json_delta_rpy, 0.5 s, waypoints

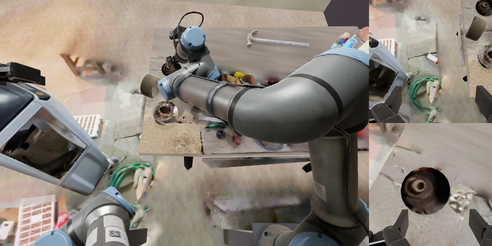R 772 30 119, 53 20 -83, 35 -94 0, 74. L 371 379 434, 48 0 -88, 0 -100 0, 88. Camera 74 -7 778, 48 1 -88, 1 -100 -1

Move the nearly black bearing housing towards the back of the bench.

{"right": {"position": {"x": 35.7, "y": 38.3, "z": -30.0}, "rotation": {"roll": 0.0, "pitch": -0.5, "yaw": 1.5}}}
